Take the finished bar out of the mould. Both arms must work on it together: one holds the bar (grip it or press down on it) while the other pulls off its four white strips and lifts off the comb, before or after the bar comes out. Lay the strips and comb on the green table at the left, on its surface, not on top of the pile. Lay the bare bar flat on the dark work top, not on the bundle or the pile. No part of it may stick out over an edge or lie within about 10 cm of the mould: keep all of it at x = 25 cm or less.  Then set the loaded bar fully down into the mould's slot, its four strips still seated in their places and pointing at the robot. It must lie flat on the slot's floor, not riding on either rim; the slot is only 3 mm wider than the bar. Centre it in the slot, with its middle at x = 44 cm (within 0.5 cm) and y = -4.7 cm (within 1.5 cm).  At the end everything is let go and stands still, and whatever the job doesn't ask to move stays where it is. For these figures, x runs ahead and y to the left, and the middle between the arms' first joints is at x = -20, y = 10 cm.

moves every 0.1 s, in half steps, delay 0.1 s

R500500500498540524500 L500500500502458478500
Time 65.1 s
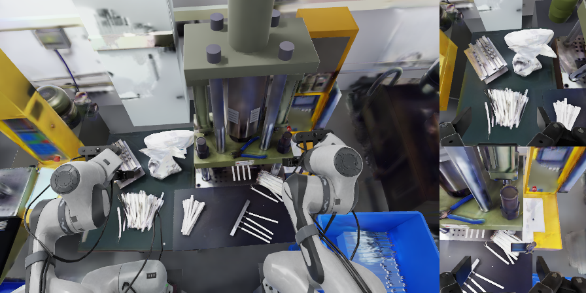C557 R570714371496586550600500508088e565672219 L404716361495588547600504504088e431672212

R500500500497582548500 L500500500505418456500
R502500500493614566500 L498500500506384438500
R506502500491630572500 L494500500505368432500
R508504499491636574500 L492502499505360428500
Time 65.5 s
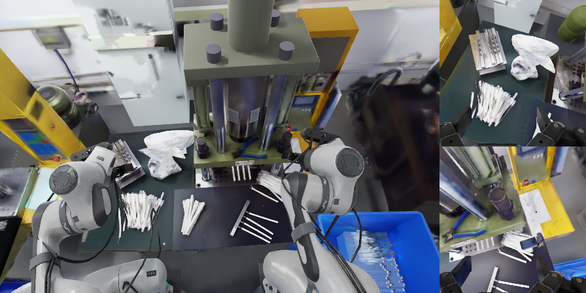C557 R569714371493586551593524472088e559672219 L405716361497588548590482540088e437672213

R508504499491640578500 L494502498505358426500
R506504496491640578500 L496500498505358426500
R504504494490640580500 L498498496505358424500
R497514488483604569500 L498496496505358424500
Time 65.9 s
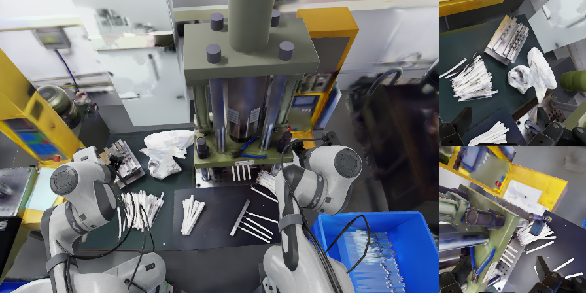C557 R570714372495586551538549422088e544672222 L404717361496588548530455584088e452672218

R489524481478570561500 L500490494505358424500
R483530479476542554495 L523502494495394433500
R479532481476528554495 L542516495488432443500
R479534485474522554494 L560530496484462447500
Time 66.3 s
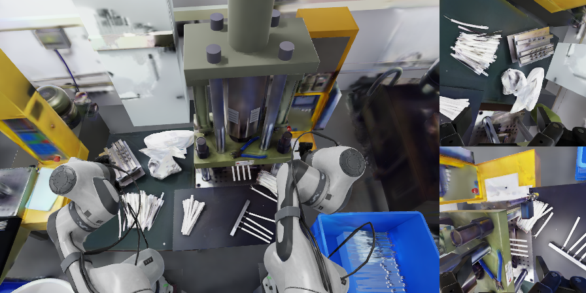C557 R569719370488588546492545411085e537671226 L404719361499589546459457580088e463672225

R481534487474520554500 L570536501482476447500
R481534487474520554500 L572542503480484446500
R481532489474520554500 L572544505478486444500
R481532489474520554495 L572544507478488444500
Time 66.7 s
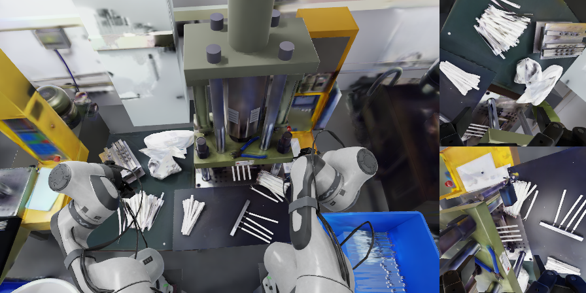C557 R566726367470587538474531408081e541666230 L414726359516590540439477576088e462669228

R481532487472518554495 L574542507480490442500
R481532487472518554494e522454560 L576542507480490442500
R481532487472518554500e522454560 L576544505480490442500e449448545
R481532487474520552495 L576546503480490442500e451450547
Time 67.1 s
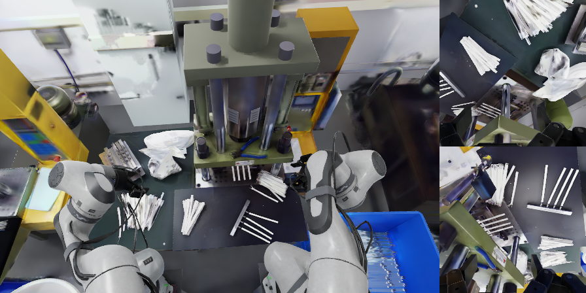C557 R563733364449581530460508409074e545659237 L425734360541586532432505573088e456662234

R481532487474520552500 L576546501480488444500
R481534485474520554500 L574544501480488444500
R479534485474520554500 L574544499480490444500
R481534485474520554500 L576544501478490444500
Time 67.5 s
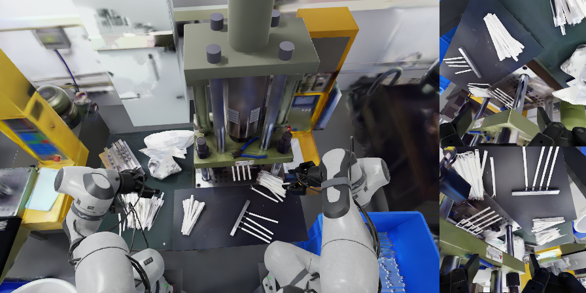C557 R561738362435571527453490412071e549654244 L434741360558576528432527568088e451656240

R481534485474520554500 L576546503478488444500
R481534485474520554493 L580548510478486446500
R483532487474520554493 L581550514478484446500
R487520491481514541495 L561536512483490463500
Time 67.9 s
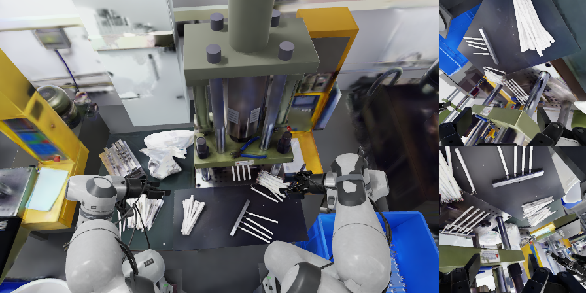C557 R558745360422557525450467420066e555649253 L445749360575561526438551559088e443650249

R488518493481514539500 L559538516482488467500
R488518495483514539500 L560540524484486469500
R490514497486512535500 L556538524486486473500
R492518497484514535495 L562550526484484477500
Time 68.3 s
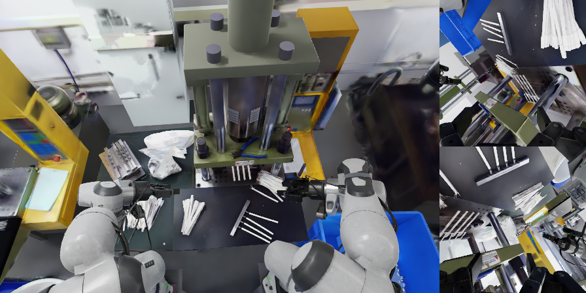C557 R557749358414545526452451427064e560646262 L454754362584548527445568549088e436646259

R492520499483514537495 L568554529482482477500
R492518501486514535495 L566552531481482481500
R492520503484514535500 L570556533481482481500
R492522505484514535500 L572558537479480483500
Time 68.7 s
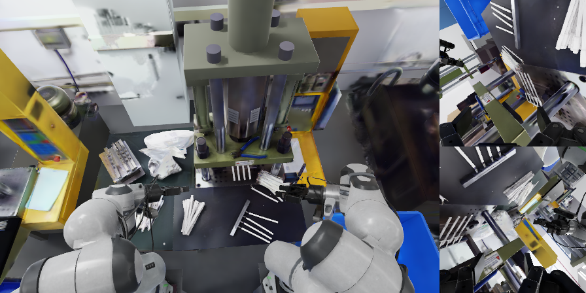C557 R555753358410534528456438435059e566645271 L463760366586540531450579537088e431644269

R494522506484514535500 L571558539479480485500
R495522510482514533494 L575558545479480486500
R497524512482516533494 L577558549479480486500
R499522516482516531500 L578558556477478486500
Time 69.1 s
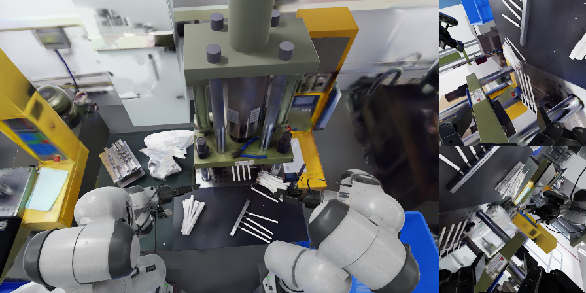C557 R553758358408524531462425445055e572644282 L473768370586536537455586522088e428644280

R501522520480516531500 L578560556477478488500
R502524522478514531500 L578560558475478490500
R502524524478514531500 L580562558475478490500
R504516522482510523500 L561546544480484493500
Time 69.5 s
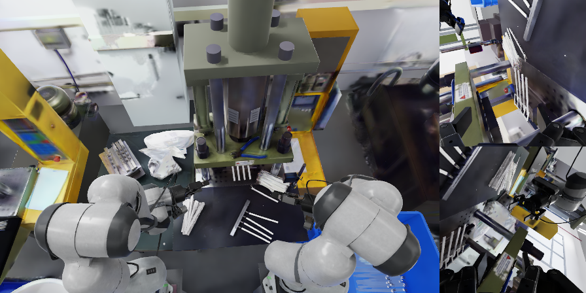C557 R552763359408515536469416456053e577646293 L484776376583535543459591506088e426647293

R506516524480510523495 L561546544480484493500
R504516526478510525495 L561548548478482492500
R502518530476512526500 L570552553477478490500
R502514526483510521500 L559540542482484493500
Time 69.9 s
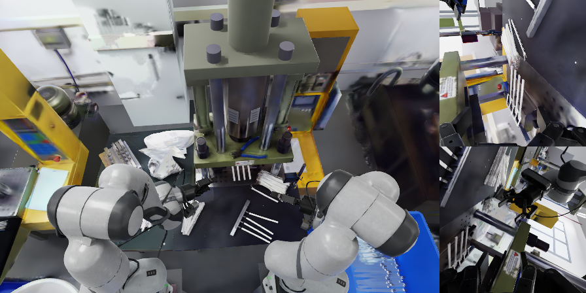C557 R552766361409510540475409466047e581649302 L492782381580536548463593493088e426650304

R500518526481510521500 L565544543480484493500
R498518530478510523500 L565548547478480492500
R498518532476510524500 L569550549477478490500
R498514528481508521500 L561542540480484493500
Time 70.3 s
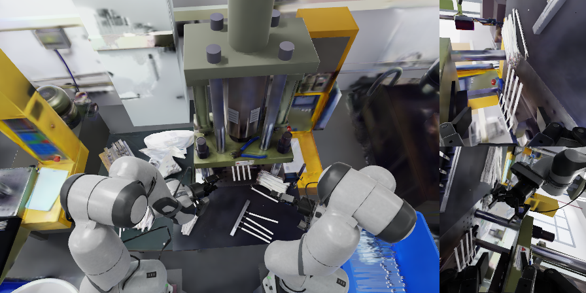C557 R552770363411506545482404477047e585652309 L500788387577537552469593481088e427655313

R498516526481508521494 L556540536482486493500
R498516526483508521494 L546536533484488495500
R498514528483508519500 L540530531484488495500
R498512526485506517500 L538526527486490497500
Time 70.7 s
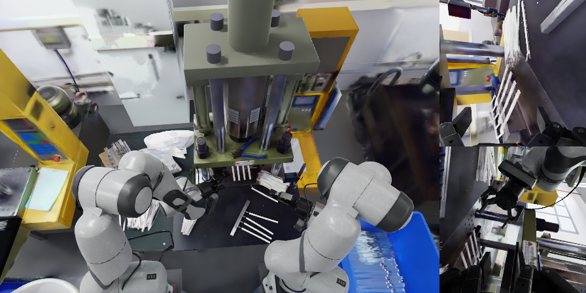C557 R551774365413503549489401487041e587655315 L507793391575538554474592472088e428660321

R500508524487506515500 L534520524488490497500
R500502522491504513500 L529514520490492497500
R500502522491504513500 L523508514494496498500
R500504522489506515500 L515504509
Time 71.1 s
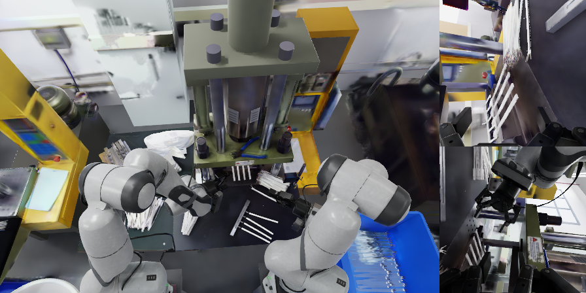C557 R551776366414502551494400493041e589658319 L510796393573539556477591467088e429663325

R500506524487506515500 L512502507
R498508524487508515500 L510500507
R501506520489506513500 L508498507
R501500518493504512500 L508498507
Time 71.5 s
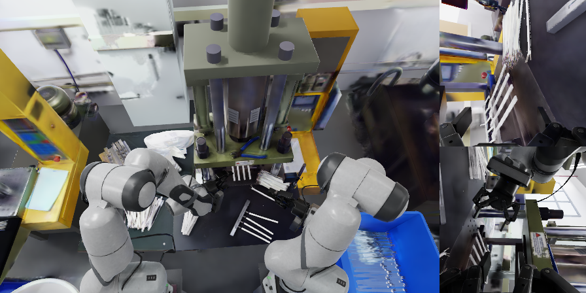C557 R551778368415501553499400500041e590660322 L511797394573539556477591466088e429664326

R501494514497502508500 L508498505
R503492514500502506500 L508498503
R503490514 L506500500
R503488514
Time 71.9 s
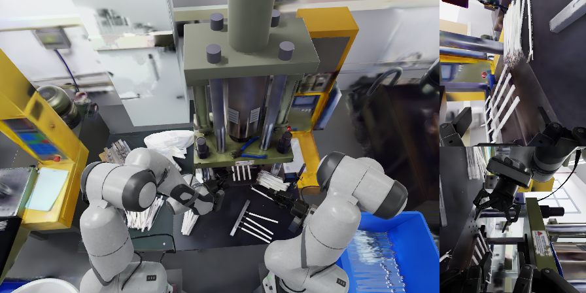C557 R551779368416500554501400502041e590661323 L512797394573539556477591465088e429664326

R501490512
R501494508
R500498504
hold
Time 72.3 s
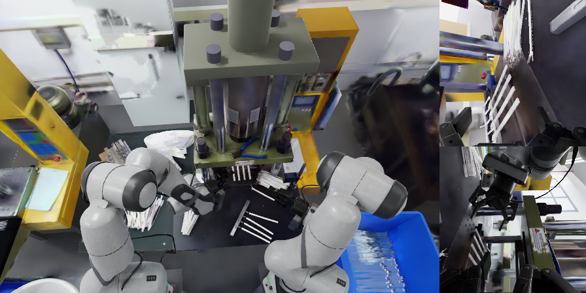C557 R551778370416499554503400501041e590662323 L512797394573540556477591465088e430664326

hold
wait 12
L502498500511506509500
L508498501521512517500
L516502505530516524500
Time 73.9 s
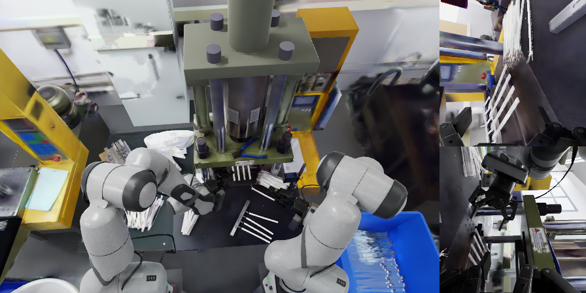C557 R551778370416498554503400502041e590662323 L512797394573540556476591467088e430664326

L523508510536520529500
L531510512528516524500
L535512516521512517500
L535512518511508511500
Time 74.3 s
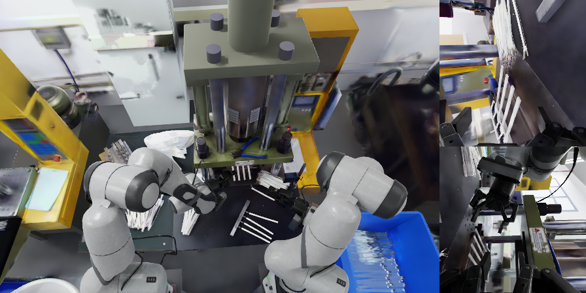C557 R551778370416498554503400502041e590662323 L514797396573539556464592482088e431664326

L533512518508504507500
L529512520504502504500
L527510518
L527510516
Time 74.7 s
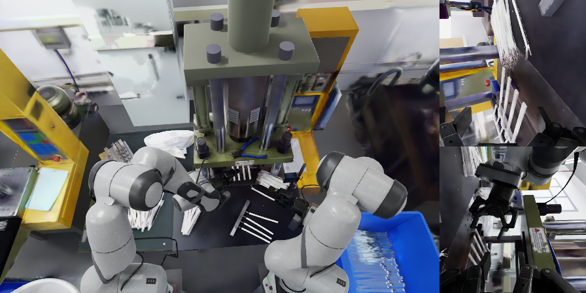C557 R551778370416498554503400502041e590662323 L518797399573539556462591485088e433666328

L525508514504502502500
L521508512504502502483
L518510507504502502483
L516506507504502500468
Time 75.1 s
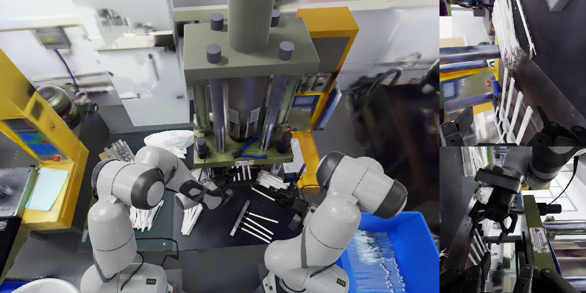C557 R551778370416498554503400502041e590662323 L521797401573538556463592486080e434668329

L514502505504500498479
L518496507501498490470
L523492510499496484478
L529488514496494476485
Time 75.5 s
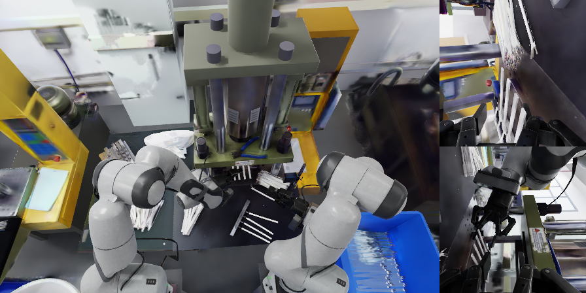C557 R551778370416498554503400502041e590662323 L522797402574537557464592485048e434669330

L533488516492492469495
L531490518491492463495
L529492516489492461500
L523494512493494463495
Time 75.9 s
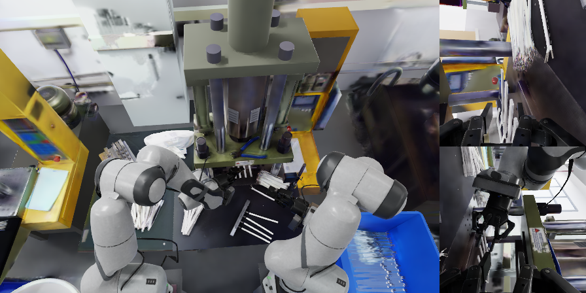C557 R551778370416498554503400502041e590662323 L525796404575530559477595480037e434671333

L518494505494496468500
L514494501500500474495e468536532
L512492499503502480500e470532528
L512490499505502486500
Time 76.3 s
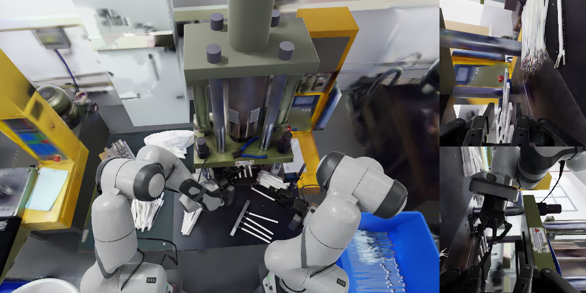C557 R551778370416498554503400502041e590662323 L526796405577522560491597477032e432676337

L510490499505502490500
L512488497504504494500
L514488495504504494500
L512488495504504496469
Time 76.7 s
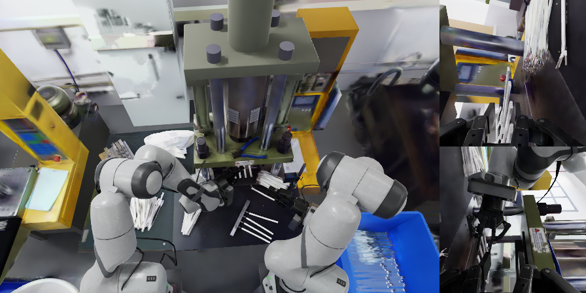C557 R551778370416498554503400501041e590662323 L526797405577519561494597477031e430678338

L508492495504502496469
L504496496502502498472
L502500498502500498482
L500500498502500500493
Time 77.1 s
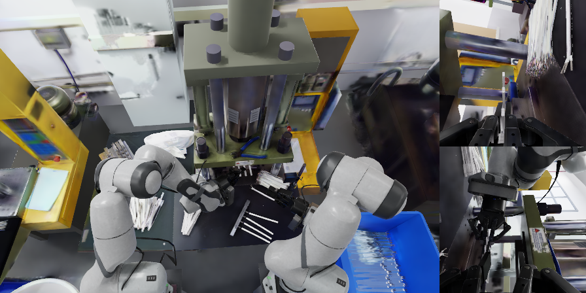C557 R551778370416498554503400501041e590662323 L527795405578517560496598478005e429678339

hold
hold
hold
hold
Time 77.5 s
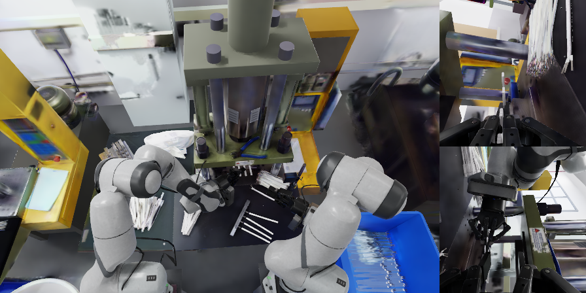C557 R551778370416498554503400501041e590662323 L527795405578516560496598479003e429678339

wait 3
L498482496502500498497
L498460494506500494497
L494440476513502491497
L487422455519506489497
L479422430521514489497
L472422412523520492497
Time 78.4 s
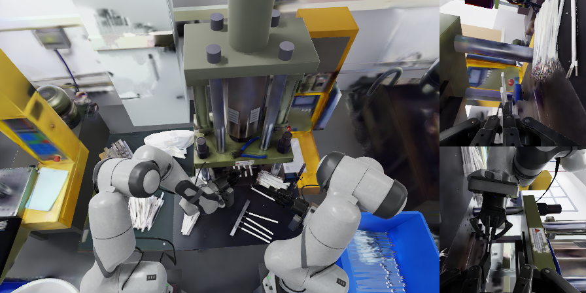C557 R551778370416498554503400501041e590662323 L527792402579511560500598481003e427678339

L470428416522520496497
L468428414522522496497
L468428414522526496497
L470430420522524496497
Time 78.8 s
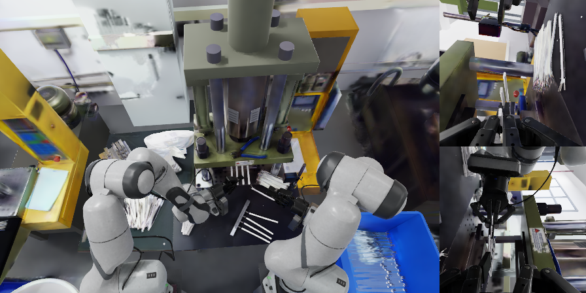C557 R551778370416498554503400501041e590662323 L524789389585506552501599486003e424675336

L464434419523528494497e481452457
L460436417523530494497e481454457
L465440429521528493497
L461444431518530495497
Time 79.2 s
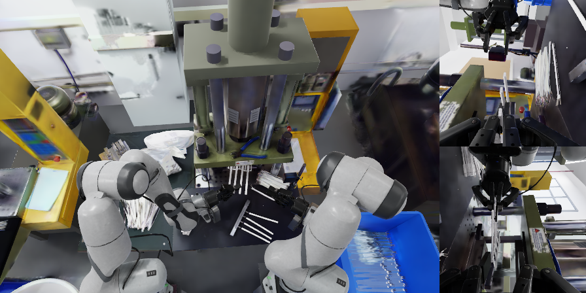C557 R551778370416498554503400501041e590662323 L520785377592502540502600492003e420672334

L462446435516532495497
L472446448514528495497
L473448454510528495497
L475448460510526495497
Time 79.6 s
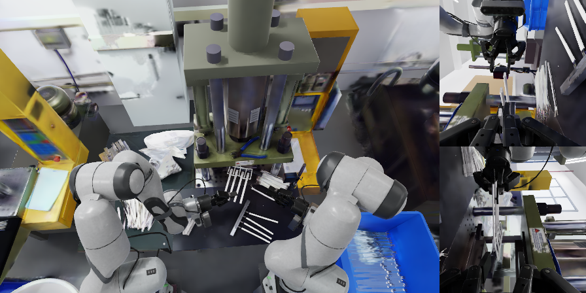C557 R551778370416498554503400501041e590662323 L515784367596499527502600496003e417670332

L477450462508524495497
L478450470508520495497
L481452479506516494497
L485454483506514494497
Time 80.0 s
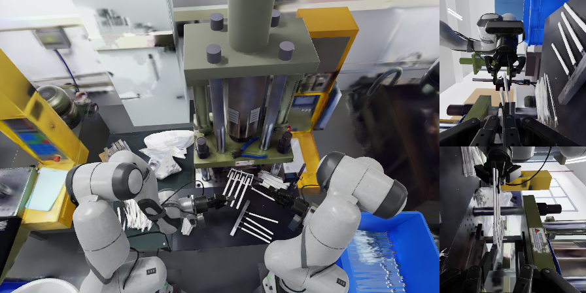C557 R551778370416498554503400501041e590662323 L512783362599499516502600497003e416669331

L485454483506512494497
L485454485506512494497
L485454485507512492497
L483454485507514492497
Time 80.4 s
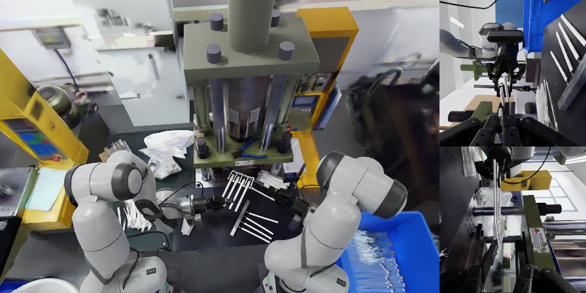C557 R551778370416498554503400501041e590662323 L511783359599498511502600498003e416669331

L487456489506510494497
L488458497506506494497
L492458503506504494497
L494456504506504494497
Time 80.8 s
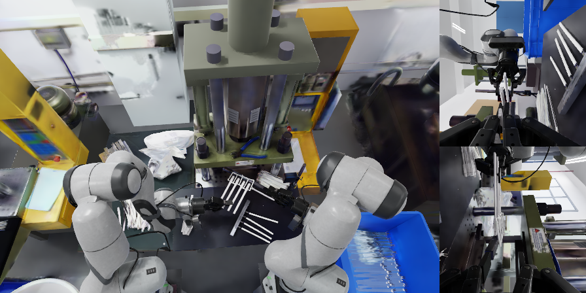C557 R551778370416498554503400501041e590662323 L510783357600498508502600498003e415669331

L494456504506504494497
L494458504506504494497
L494464504504502496497
L496474502
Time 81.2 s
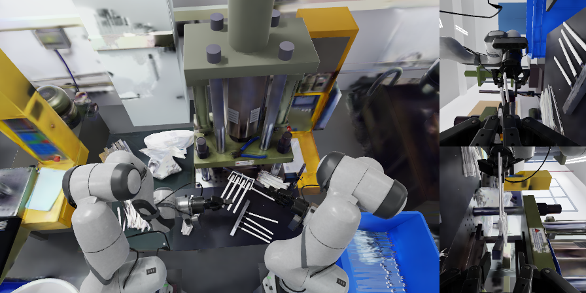C557 R551778370416498554503400501041e590662323 L510780357600495506505600500003e415668330

L498486498
L500496496
hold
L502504498
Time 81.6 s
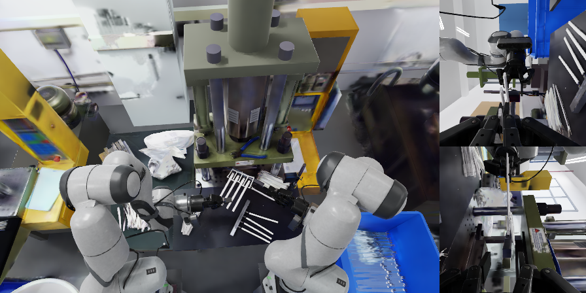C557 R551778370416498554503400501041e590662323 L509776357600495506505600501003e416665327

L502506502
L502504502
L504504504
L504504502
L504504504
L504504504
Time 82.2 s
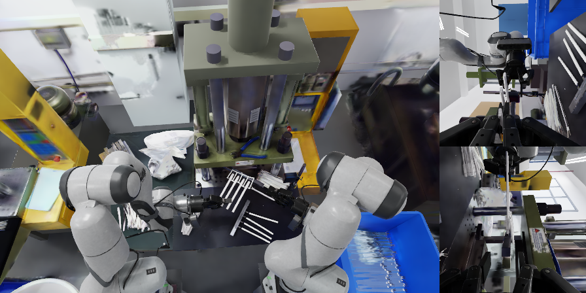C557 R551778370416498554503400501041e590662323 L509777356600495506505600500003e416665327

L502504506
L502504506
L502502506
L502502506
L502502504
L502502504
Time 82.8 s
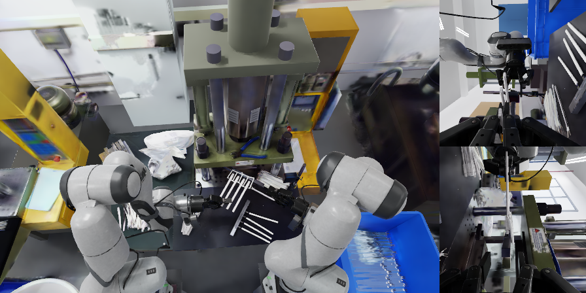C557 R551778370416498554503400501041e590662323 L509777357600495506505600501003e416665327

hold
hold
hold
hold
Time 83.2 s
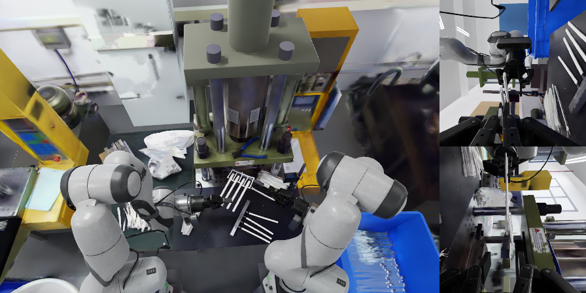C557 R551778370416498554503400501041e590662324 L509777357600495506505600500003e416666328

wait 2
R483500515500498500500
R468500526500496500500
R455502535500494500500
R454502531498492498500
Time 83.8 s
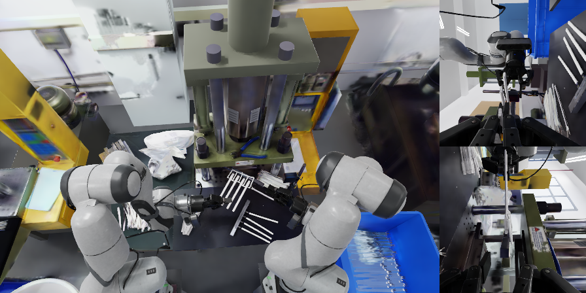C557 R550778372417498555503400501041e589662324 L509777357600495506505600500003e416666328

R458504527498492498500
R466506524496494498500
R474506522496494498500
R479506521496496498500
